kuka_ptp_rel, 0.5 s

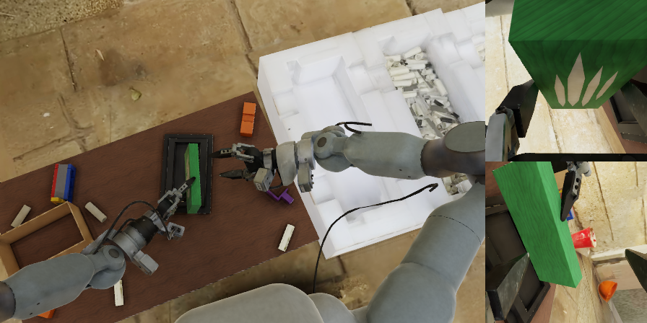R joints 14 38 -97 90 -19 29 30, 446 -42 330, 25 93 -26, 35 17 92, 86. L joints 169 41 -72 -98 26 14 -39, 433 34 275, 52 -81 -27, -4 29 -95, 70. Camera 98 -5 1447, 29 -9 -95, -29 -96 0

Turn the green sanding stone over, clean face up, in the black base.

R: PTP_REL {A1 -7.67, A2 1.12, A3 2.35, A4 -7.07, A5 -16.11, A6 -0.38, A7 15.29}
R: GRIP(86.3)
L: PTP_REL {A1 1.76, A2 6.25, A3 7.37, A4 5.95, A5 -12.57, A6 -8.11, A7 -20.14}
L: GRIP(28.4)
